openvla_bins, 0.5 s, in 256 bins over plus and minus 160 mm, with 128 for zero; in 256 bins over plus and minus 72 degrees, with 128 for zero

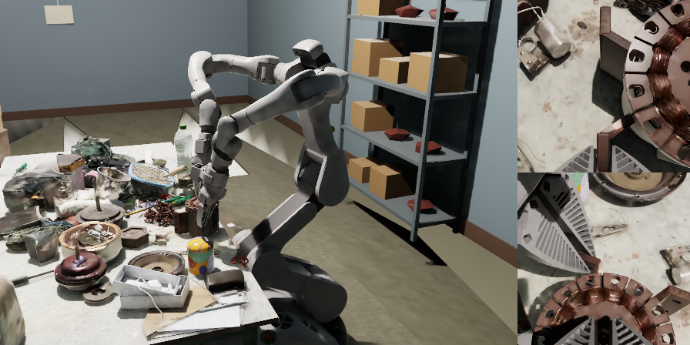R -212 91 1854, -8 98 -16, -98 -5 17, 10. L -202 179 1784, -29 82 49, 53 -29 79, 10. Base. Camera 859, 0 -94 -34

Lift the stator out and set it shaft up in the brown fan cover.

133 94 118 129 128 126 0 128 128 128 128 128 128 4 128 128 128
